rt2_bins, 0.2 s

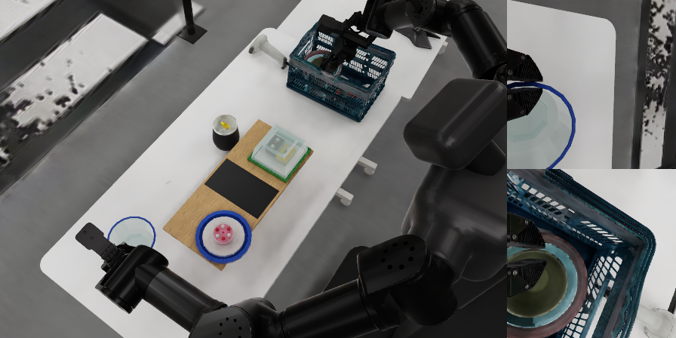R 515 -519 86, 37 21 -90, 45 -89 -2, 13. L 646 388 127, 57 -14 -81, -8 -99 12, 8. Camera 91 552 1332, 28 -42 -86, -83 -55 0

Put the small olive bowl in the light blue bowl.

0 129 128 149 128 128 128 224 128 128 128 128 128 128 255
